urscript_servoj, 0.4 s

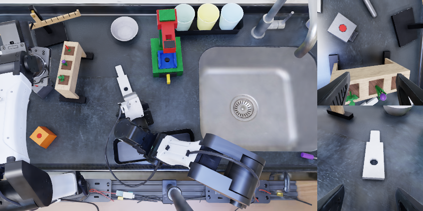R joints 64 107 45 24 35 26, 275 97 38, 78 32 -54, 37 -93 -2, 62. L joints 12 88 76 -53 -7 -73, 358 343 166, 38 21 -90, 93 -10 36, 57. Camera 60 0 885, 24 0 -97, 1 -100 0
servoj([1.1256, 1.8741, 0.7772, 0.4149, 0.6132, 0.4470]) # right
rq_move(87) # right
servoj([0.2071, 1.5285, 1.3303, -0.9177, -0.1201, -1.2711]) # left
rq_move(100) # left

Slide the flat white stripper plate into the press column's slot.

servoj([1.1198, 1.8963, 0.7870, 0.4370, 0.6339, 0.4375]) # right
rq_move(88) # right
servoj([0.4009, 1.7206, 1.4655, -0.9993, 0.0411, -1.2865]) # left
rq_move(103) # left
